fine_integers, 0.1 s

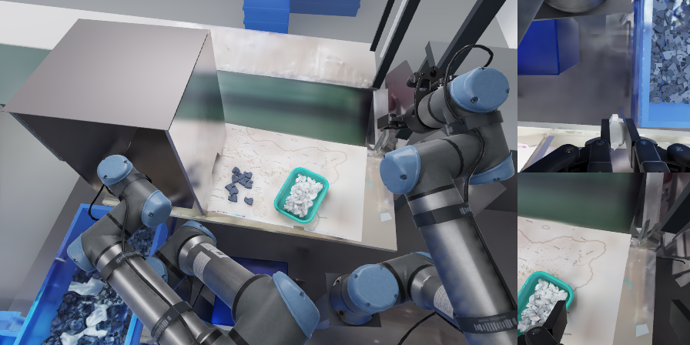R 375 -371 433, 48 -2 -88, -1 -100 1, 88. L 203 346 162, 0 0 -100, 7 100 0, 15. Camera -147 -7 1035, 52 2 -85, 3 -100 0
37526,-37093,43254,30290,-40,7729,8753,20276,34585,16151,-1048,-31380,16,1520

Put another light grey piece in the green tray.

37527,-37097,43256,30289,-40,7729,8760,20626,29897,16150,-4604,-31057,12,5
